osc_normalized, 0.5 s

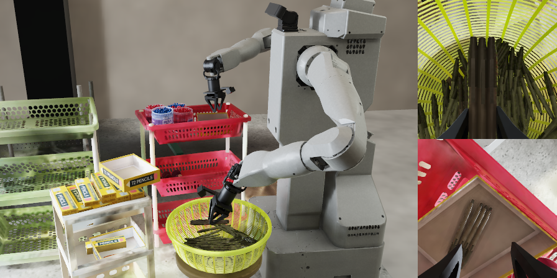R 328 -345 678, -12 11 -99, 64 77 1, 48. L 425 300 441, 48 -4 -88, -6 -100 1, 26. Camera 588 1736 1286, -10 -93 -34, -99 11 0

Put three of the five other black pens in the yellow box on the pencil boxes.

[0.000, 0.000, 0.000, 0.000, 0.000, 0.000, -0.08, 0.511, -0.081, 0.708, -0.044, -0.102, -0.129, 0.51]
